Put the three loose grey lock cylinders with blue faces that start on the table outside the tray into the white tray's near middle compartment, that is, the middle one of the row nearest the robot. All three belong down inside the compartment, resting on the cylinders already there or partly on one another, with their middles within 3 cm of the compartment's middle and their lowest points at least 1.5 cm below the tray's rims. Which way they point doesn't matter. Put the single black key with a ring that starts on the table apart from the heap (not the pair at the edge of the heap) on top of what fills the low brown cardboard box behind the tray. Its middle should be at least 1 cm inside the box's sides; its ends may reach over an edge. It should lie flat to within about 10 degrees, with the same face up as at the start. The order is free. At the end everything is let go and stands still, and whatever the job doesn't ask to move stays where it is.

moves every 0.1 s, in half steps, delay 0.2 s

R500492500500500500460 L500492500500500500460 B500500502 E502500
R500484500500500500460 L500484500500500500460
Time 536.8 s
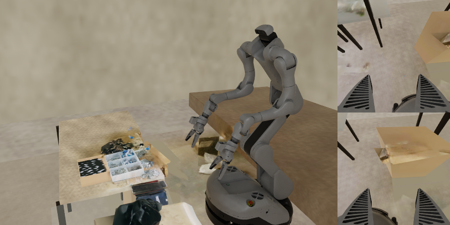C520 R539759779453587484468500595119e654653806 L574760670452587486471500596119e689653695 E500533

R502490501500500500460 L502488501500500500460
R506500502501500498460 L502496501500500500460
R506502502501500498465 L502500501500500500470
R504500501500500500489 L502500501500500500494
hold
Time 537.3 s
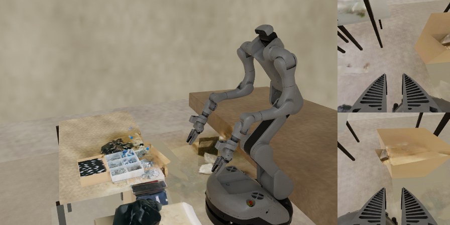C520 R539757779453587484468500595036e654653806 L574758670452587485471500596037e690653695 E500533

hold
hold
hold
R490494493499496502500e493502502
R466474468496488505500e475504511
R435448440495476509500e448508523
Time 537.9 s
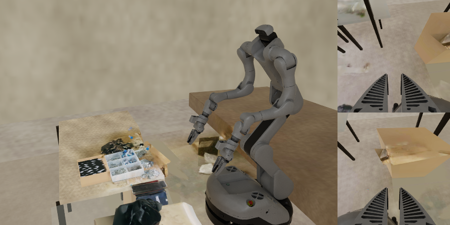C520 R539757778453587484468500595030e653653807 L574758670452587486471500596034e690653695 E500533

R413424418494466513500e421508536
R405406411496458513500e399504548
R406396420502450513500e379494556
R413392445507448511500e366482564
R421396479514450509500e357464572
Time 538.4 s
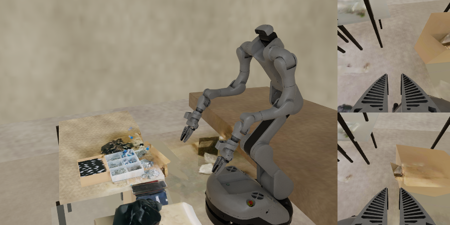C520 R524741758454582466442501581030e638654815 L574758670452587486471500596034e690653695 E500533

R430402522522454505500e357444578
R436410570527460500500e363424582
R436412614530470497500e376408584
R442410649532482493500e393394585
R449408673530494491500e415386582
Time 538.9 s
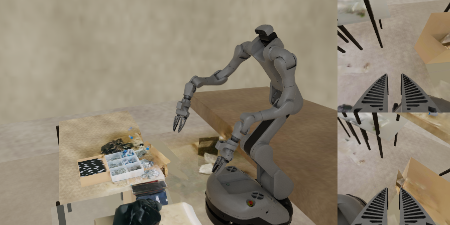C520 R512718761472588462411492546030e605640835 L574758670452587485471500596034e690653695 E500533

R458404684529504488500e436386576
R472404680525510487500e457392568
R482406660518514489500e477404560
R491418634513516492500e491422549
R497438600508514494500e497442537
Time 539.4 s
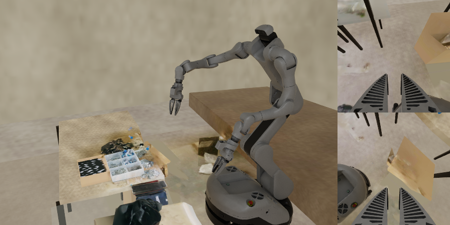C520 R508700798484597481410493542030e590618852 L574758670452587485471500596034e690653695 E500533

R500460559505510497500e500464521
R500480525e499484508
R501492504
hold
hold
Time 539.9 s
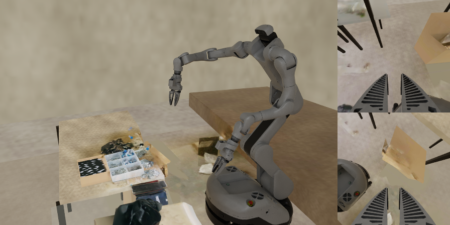C520 R507690815486598488413494549030e589607859 L574758670452587485471500596034e690653695 E500533

hold
L490492499500502500500e496500494
L463472497498510506500e488498479
L425442497498520512500e480496458
L399412495495528517500e468492435
L381386498494536519500e460484416
L381368506492544518500e451474403
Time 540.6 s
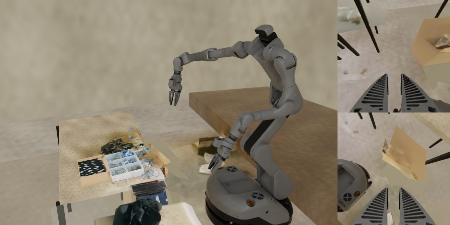C520 R508690815487598488413494549030e589607859 L565750671446584490480499598034e687652689 E500533

L391356511489550515500e447460391
L414356521488554513500e445446384
L443360522485554508500e445428382
L477376518481554500500e449414385
L510392507477554493500e453400391
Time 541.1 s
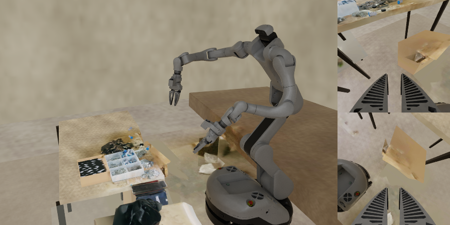C520 R508690815487598488413494549030e589607859 L540718678436576512523504597034e676643665 E500533

L540410492477548486500e463388400
L565426473477542480500e474380412
L588440455477534474500e484376426
L599448441479526472500e496378440
L605454435481520473500e506384454
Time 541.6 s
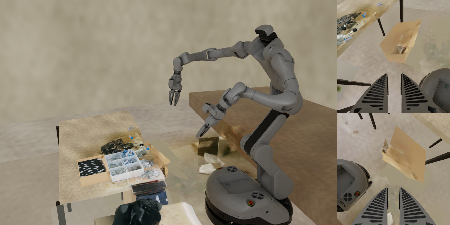C520 R508690815487598488413494549030e589607859 L551696682455586525564512576034e667618641 E500533

L605460433481512473500e513394466
L598462437485506474500e514408477
L580464446490504480500e515426486
L561474459492502485500e513446492
L539486477495500490500e508468496
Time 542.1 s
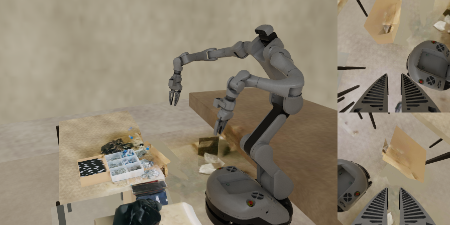C520 R508690815487598488413494549030e589607859 L577687669481597518577503564034e668593631 E500533

L514490490e501486498
L501494496
hold
hold
hold
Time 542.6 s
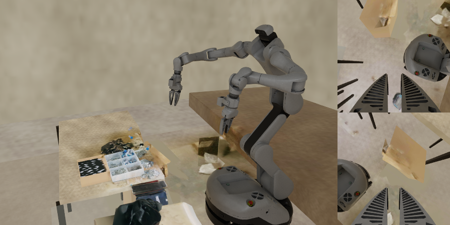C520 R508690815487598488413494549030e589607859 L584684665487598515577501564034e669587630 E500533

B504503499
B508505498
B513508496
B516510496
B518512496
B519512495
B519512494
B519512494
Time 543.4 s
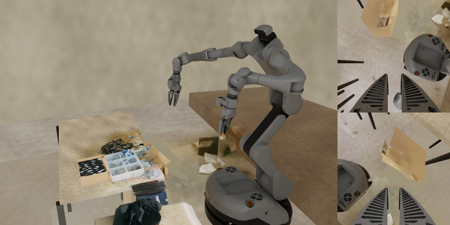C520 R506690813487598488413494550030e587607856 L581684663487598515577501563034e667587627 E500533

B519512495
B519513495
B519513495
B519513495
B519513494
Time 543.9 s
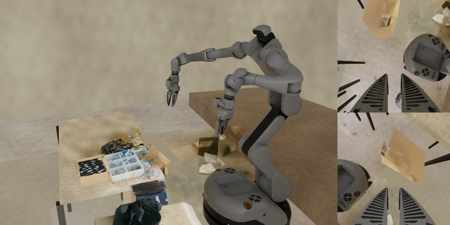C520 R502690810486598488414494551030e585607853 L576684659487598515578501562034e661586623 E500533

B519512494
B519512495
B519512495
B519512495
B519512495
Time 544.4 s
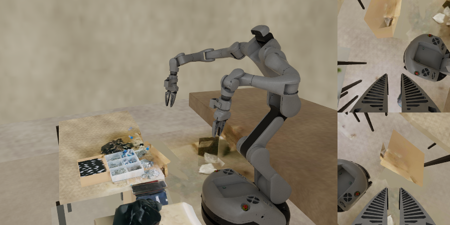C520 R499690807486598488415494552030e582607849 L571684655487598515579501561034e655586618 E500533

B519512494
B519513494
B519513494
B519513495
B519513495
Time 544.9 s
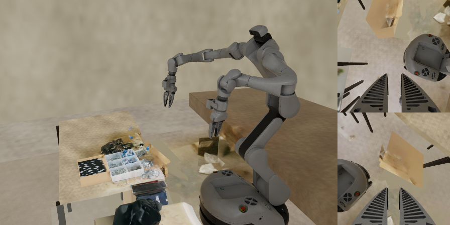C520 R496690805486598488415494553030e579607845 L566684652487598515580501560034e650586613 E500533

B519512495
B519512495
B519512494
B519512494
B519512495
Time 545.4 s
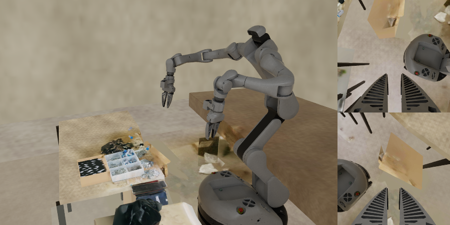C520 R493690802486598489416494554030e576607841 L560684648488598516580501559034e644586608 E500533

B519513495
B519513495
B519513494
B519513495
B519512494
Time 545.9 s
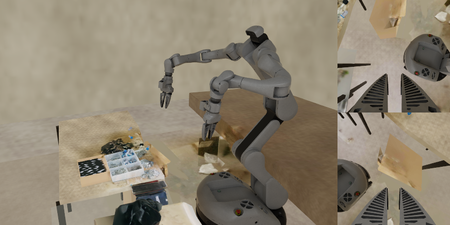C520 R489690799486598489417494555030e573607837 L555684644488598516581501558034e637586603 E500533

B519512494
B519512495
B519512495
B519513495
B519513495
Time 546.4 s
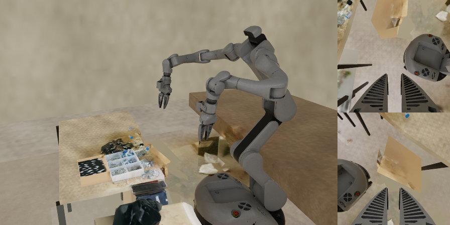C520 R486690797486598489418494556030e570607834 L549684641488598516582501557034e631586599 E500533

B519513494
B519513494
B519512494
B519512495
B518512495
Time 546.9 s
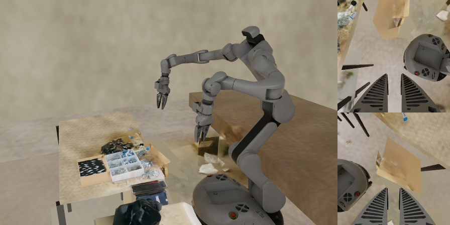C520 R483690794486598489418494557030e568607830 L544684638488598516583501556034e626586595 E500533

B518512495
B518512495
B519513495
B519513495
B519513494
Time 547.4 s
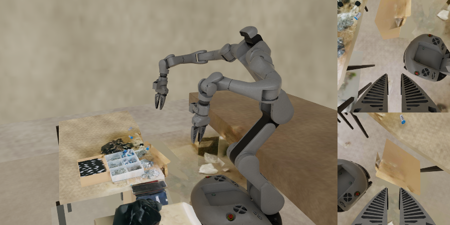C520 R479690792485598489419494558030e565607827 L539684635488598516583501555034e620586591 E500533

B519513494
B519512494
B519512495
B519512495
B519512495
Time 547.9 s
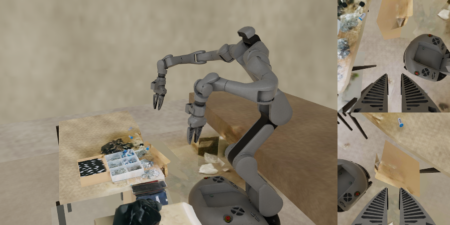C520 R476690789485598489420494559030e562607823 L533684632489598516584501554034e614586586 E500533

B519513495
B519513495
B519513494
B519513494
B519513495
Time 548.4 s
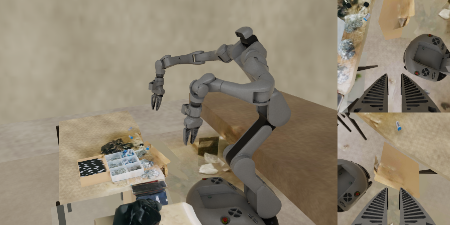C520 R472690787485598490421494560030e559607820 L528684629489598517585501553034e608586582 E500533

B518512495
B518512495
B518512495
B519512494
B519513494
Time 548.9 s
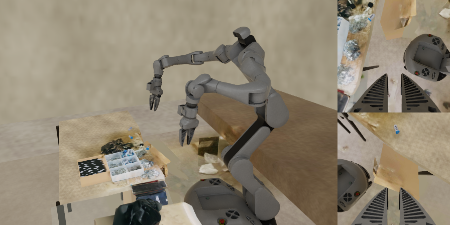C520 R469690785485598490421494561030e556607816 L522684625489598517586501552034e602586578 E500533

B519513495
B519513495
B519513495
B519513495
B519513494
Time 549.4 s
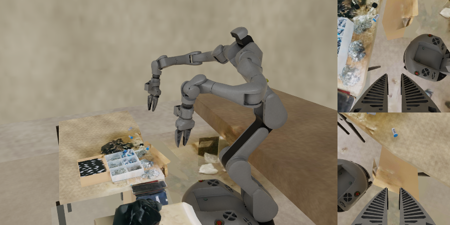C520 R465690782485598490422494563030e553607813 L517684622489598517586501551034e596586574 E500533

B519512494
B519512494
B519512495
B518512495
B518513495
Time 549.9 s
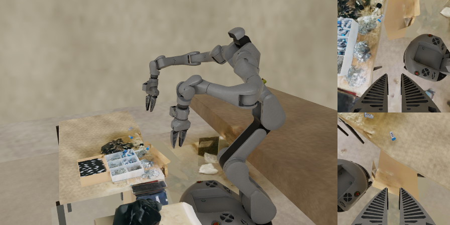C520 R462690780485598490423494564030e550607809 L511684620490598517587501550034e589586570 E500533

B518513495
B519513494
B519513494
B519513494
B519513495
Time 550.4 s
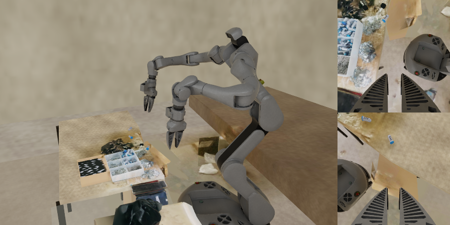C520 R458690778485598490424494565030e546607806 L506684617490598517587501548034e583586566 E500533

B519513495
B519512495
B519512495
B519512495
B518513495
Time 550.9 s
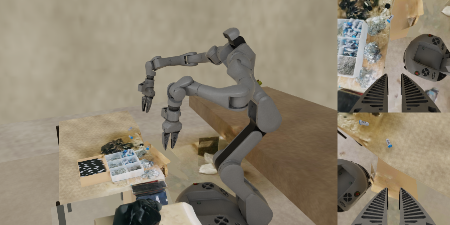C520 R455690776484598491425494566030e543607803 L500684614490598517588501547034e577586563 E500533

B518513494
B518513494
B519513494
B519513495
B519513495
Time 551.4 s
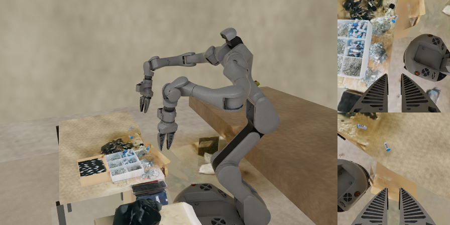C520 R451690774484598491426494567030e540607800 L494684611490598517589501546034e570586559 E500533

B519512495
B519512495
B518512494
B518513494
B518513494
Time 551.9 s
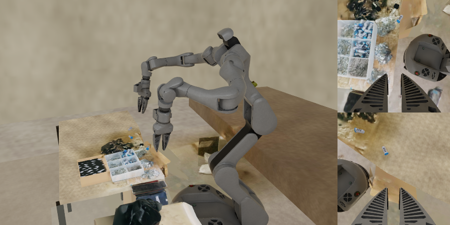C520 R447690772484598491426494567030e536607796 L488684609490598517589501545034e564586555 E500533

B519513495
B519513495
B519513495
B519513494
B519513494
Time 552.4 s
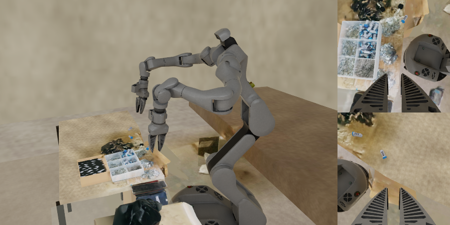C520 R444690770484598491427494568030e533607793 L482684606491598518590501544034e557586552 E500533

B519512495
B518512495
B518512495
B518513495
B518513494
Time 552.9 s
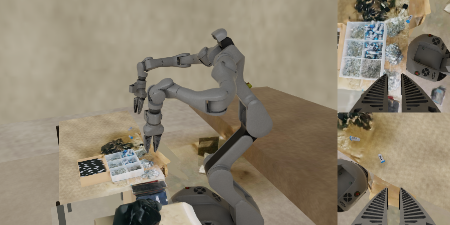C520 R440690768484598491428494569030e530607790 L477684604491598518590501543034e551586549 E500533

B519513494
B519513494
B519513495
B519513495
B519513495
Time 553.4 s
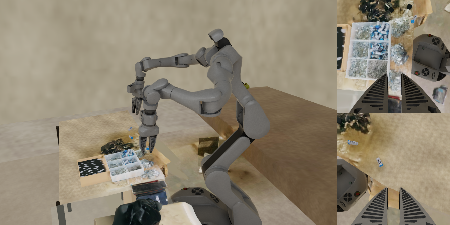C520 R436690766484598492429494570030e526607787 L471684602491598518591501541034e544586545 E500533

B519513495
B518512494
B518512494
B518512494
B518513495
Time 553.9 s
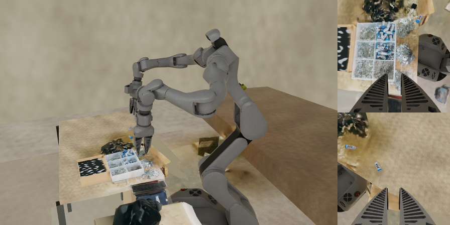C520 R433690764484598492430494571030e523607784 L465684599491598518592501540034e538586542 E500533

B519513495
B519513495
B519513495
B519513495
B519513494
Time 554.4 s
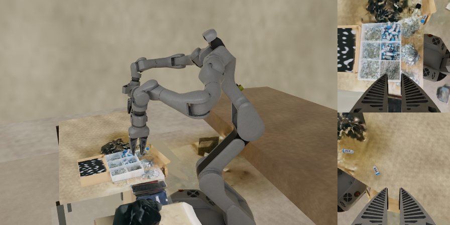C520 R429690762484598492431494572030e519607781 L459684597492598518592501539034e531586539 E500533

B514510496
B510507497
B506505499
hold
hold
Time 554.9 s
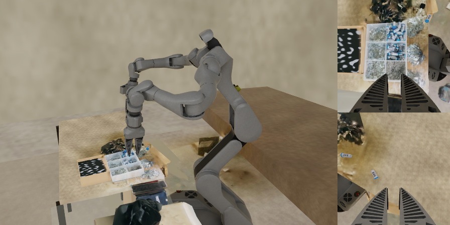C520 R426690761484598492432494573030e516607779 L454684595492598518592501538034e525587537 E500533

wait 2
L500504508e498504502
L496510534508500498500e486514506
L489514574516502496500e472526512
L487520614522506494500e452538522
L483514652528510494500e434542535
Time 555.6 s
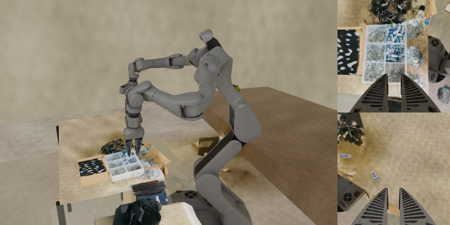C520 R425690761484598492432494573030e516607779 L454686599493598521592498538034e522589538 E500533

L485508682530514492500e418542549
L490500704528518492500e401534565
L502490718524522492500e389520583
L514482716520526494500e385502601
L528480704512530496500e385482615
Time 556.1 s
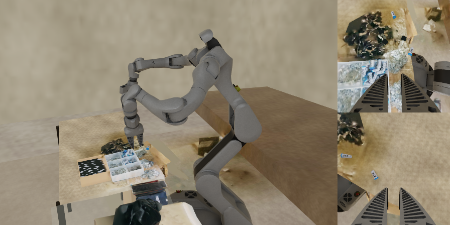C520 R425690761484598492432494573030e516607778 L456693645509590543595479524034e501597553 E500533

L539484680502532498500e391460631
L541490650492532502500e403440641
L533502612484530508500e423426645
L519512574478526514500e445416642
L500518540474522518500e465410636
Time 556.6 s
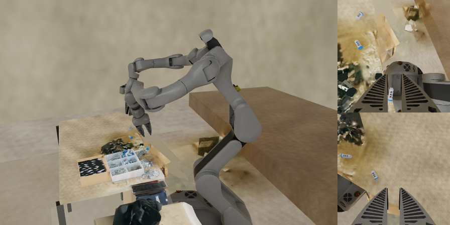C520 R425690761484598492432494573030e516607778 L469695684523590536597475500034e478589583 E500533

L476518512472518524500e483412628
L456514494472514526500e497420614
L446508482474512526500e507432598
L444500480478508524500e513444578
L452496484486506520500e514458556
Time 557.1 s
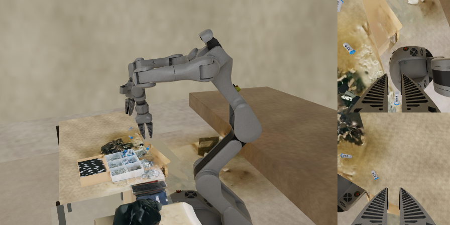C520 R425690761484598492432494573030e516607778 L465702683512599510599489492034e472572610 E500533

L468494492492504512500e510474532
L486494502e504490514
L498498504
hold
hold
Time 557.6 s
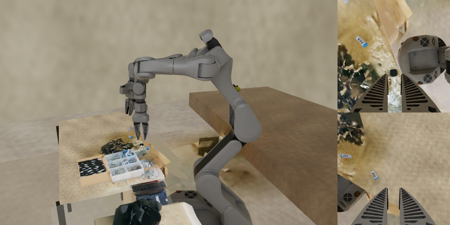C520 R425690761484598492432494573030e516607778 L457702680501600500599499490034e474565621 E500533

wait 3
L500512500500496500500
L498524498500492500500
L504530496500488498500
L506524498500490498500e504504514
L506522500e506494520
L496516510
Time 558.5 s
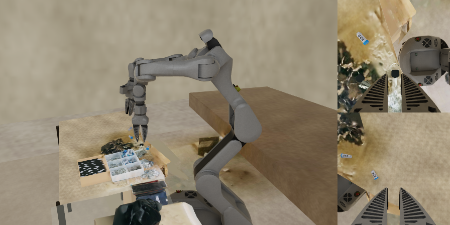C520 R425690761484598492432494573030e516607778 L457706679501600500600499495034e474568621 E500533

L500514508
L504514504
L502512504
L500510504e504494514
L502508504e506490514
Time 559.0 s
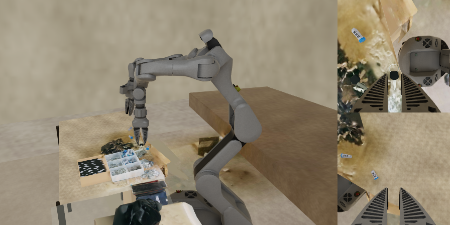C520 R425690761484598492432494573030e516607778 L457710679501600500600499496034e475568624 E500533

L502502506
L502504506
L502504506
L502504506502500500495
L502504506502500500495
